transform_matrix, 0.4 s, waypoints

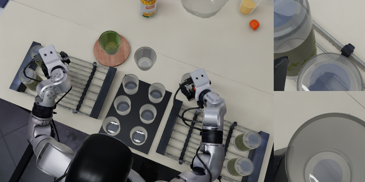R 412 -116 84, 50 58 -64, 76 -65 0, 60. L 308 362 106, 57 61 -55, 73 -68 0, 65. Camera 41 -69 1020, 27 11 -95, 38 -93 0
right matrix: 0.417 0.757 0.502 0.412 0.483 -0.653 0.584 -0.116 0.770 -0.001 -0.638 0.084; gripper: 0.060
left matrix: 0.375 0.732 0.569 0.308 0.408 -0.681 0.608 0.362 0.833 0.004 -0.554 0.106; gripper: 0.065

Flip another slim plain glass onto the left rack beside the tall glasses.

right matrix: 0.401 0.764 0.506 0.410 0.304 -0.632 0.713 -0.109 0.864 -0.132 -0.485 0.131; gripper: 0.019
left matrix: 0.327 0.580 0.746 0.312 0.461 -0.787 0.410 0.343 0.825 0.210 -0.525 0.128
